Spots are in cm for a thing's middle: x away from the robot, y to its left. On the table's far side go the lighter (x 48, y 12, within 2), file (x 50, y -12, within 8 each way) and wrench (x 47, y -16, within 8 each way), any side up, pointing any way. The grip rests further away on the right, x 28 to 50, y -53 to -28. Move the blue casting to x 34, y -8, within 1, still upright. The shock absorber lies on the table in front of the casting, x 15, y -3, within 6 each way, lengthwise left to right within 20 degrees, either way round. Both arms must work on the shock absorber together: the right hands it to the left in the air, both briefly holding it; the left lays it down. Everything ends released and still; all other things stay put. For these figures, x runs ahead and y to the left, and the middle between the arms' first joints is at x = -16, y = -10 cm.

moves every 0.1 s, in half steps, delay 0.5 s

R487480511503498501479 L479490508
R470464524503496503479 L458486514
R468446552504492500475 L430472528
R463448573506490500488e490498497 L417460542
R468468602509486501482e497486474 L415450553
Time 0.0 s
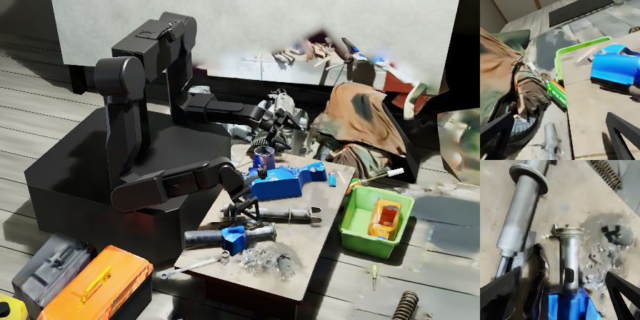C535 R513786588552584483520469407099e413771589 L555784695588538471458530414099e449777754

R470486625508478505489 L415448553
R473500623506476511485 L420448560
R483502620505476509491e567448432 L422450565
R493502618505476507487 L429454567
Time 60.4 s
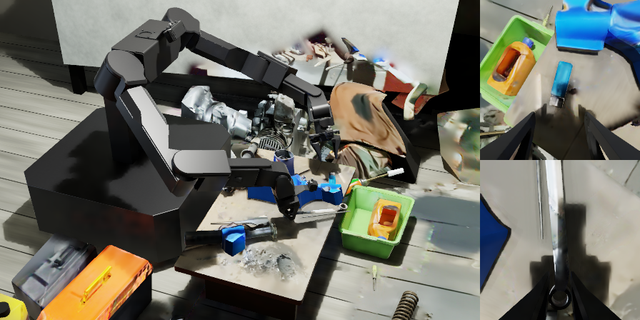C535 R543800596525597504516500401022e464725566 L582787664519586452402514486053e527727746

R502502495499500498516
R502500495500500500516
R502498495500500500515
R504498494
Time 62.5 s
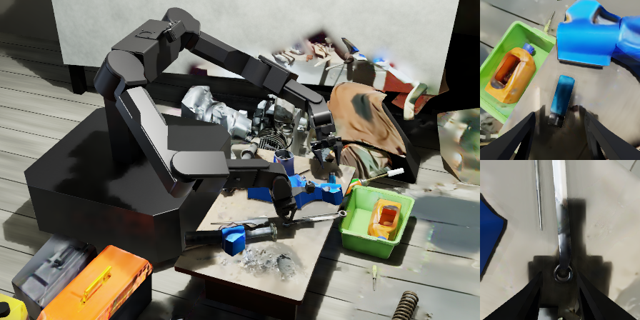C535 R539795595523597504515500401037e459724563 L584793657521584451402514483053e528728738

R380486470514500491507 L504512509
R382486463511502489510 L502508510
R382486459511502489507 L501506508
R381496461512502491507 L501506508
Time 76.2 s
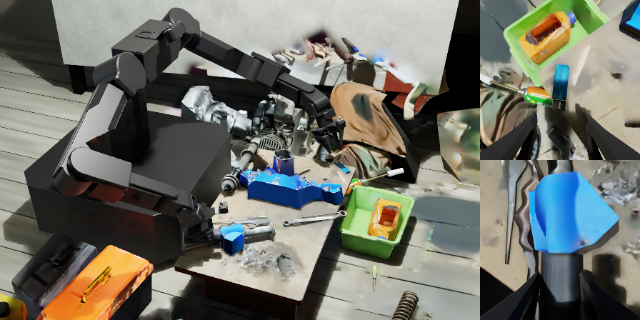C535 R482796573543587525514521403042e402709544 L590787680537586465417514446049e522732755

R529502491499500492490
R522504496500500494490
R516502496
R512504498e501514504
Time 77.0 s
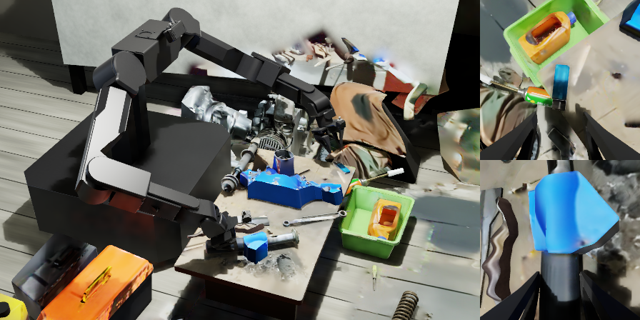C535 R498798566546585525513521403042e411716545 L590787680537586465417514446049e522732755

R506500500499502498519
R504500505
R502500506
hold
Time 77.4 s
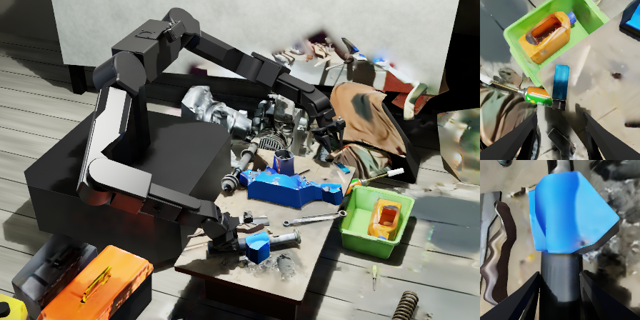C535 R499798566547585525514521403043e411717545 L590787680537586465417514446049e522732755

hold
hold
hold
hold
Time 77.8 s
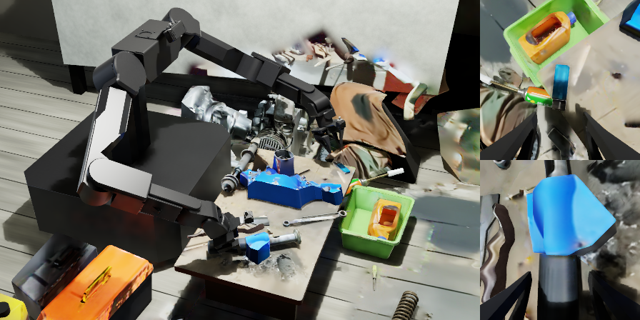C535 R500799566548585524513520403061e411717545 L590787680537586465417514446049e522732755

hold
R492486495
R484470491
R477456489
R470448481
R470446483
R475444490
R480454492
R486466492
R493480494
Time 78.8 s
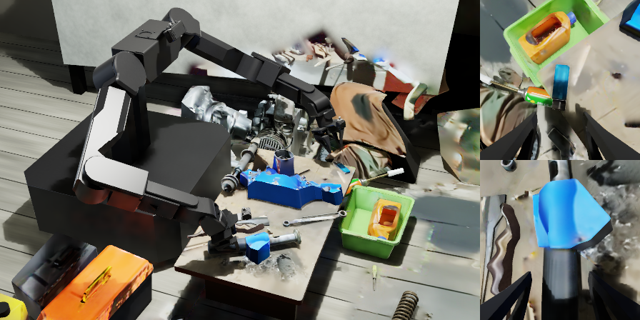C535 R497793564548585523513519403061e408713544 L590787680537586465417514446049e522732755

R497486499
R499488498
R499490498
R499490498
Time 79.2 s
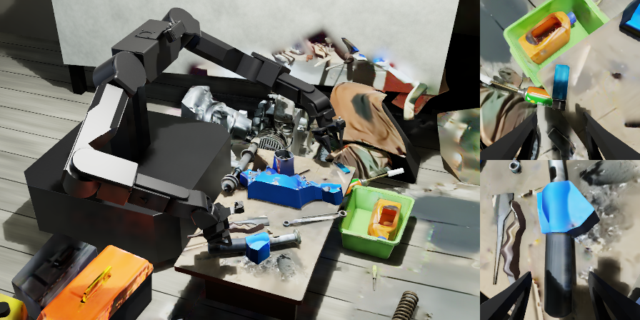C535 R493786562548585523513519403061e403708543 L590787680537586465417514446049e522732755

R499490496
R501492497
R499496498
R501498502
hold
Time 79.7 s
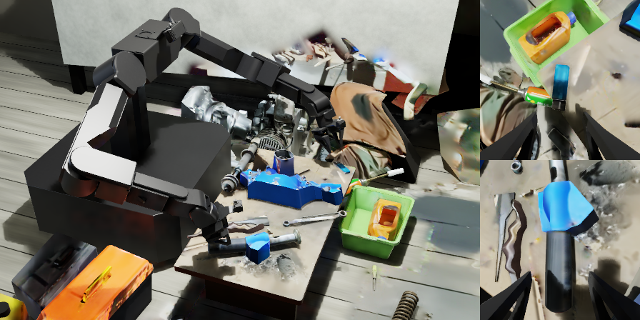C535 R492785562548585524513520403061e402707543 L590787680537586465417514446049e522732755

hold
hold
hold
hold
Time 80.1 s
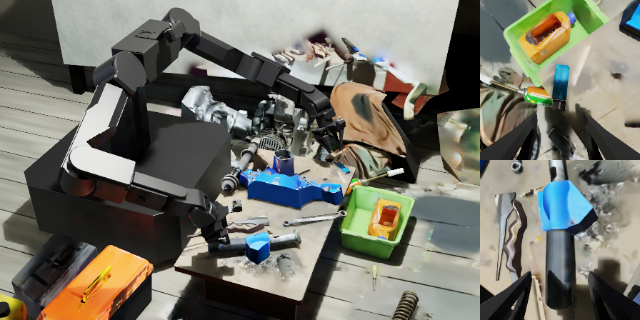C535 R492785562548585524513520403061e402706543 L590787680537586465417514446049e522732755

hold
hold
hold
hold
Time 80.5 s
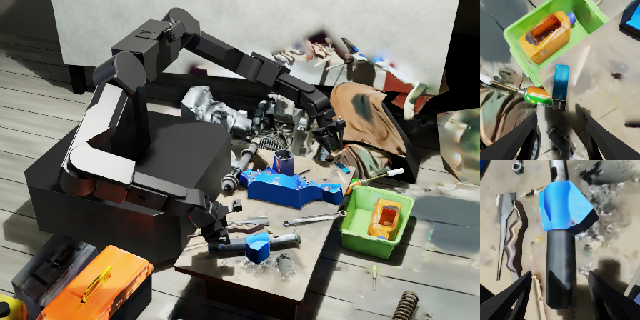C535 R492785562548585524513520403061e402706543 L590787680537586465417514446049e522732755

hold
hold
hold
hold
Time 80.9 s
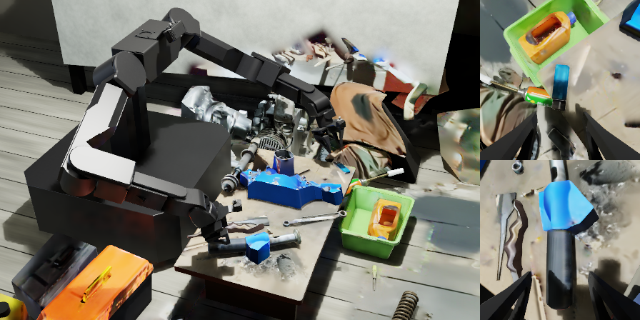C535 R492785562548585524513520403061e402706543 L590787680537586465417514446049e522732755

hold
hold
hold
hold
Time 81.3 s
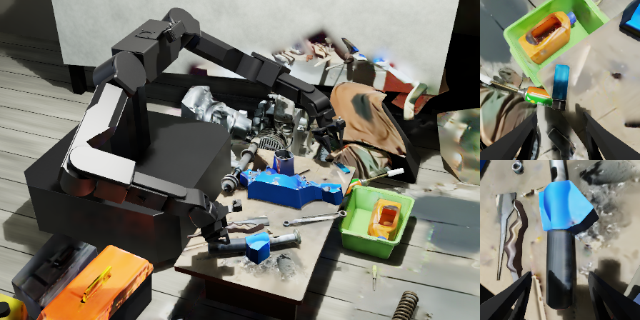C535 R492785562548585524513520403061e402706543 L590787680537586465417514446049e522732755

done
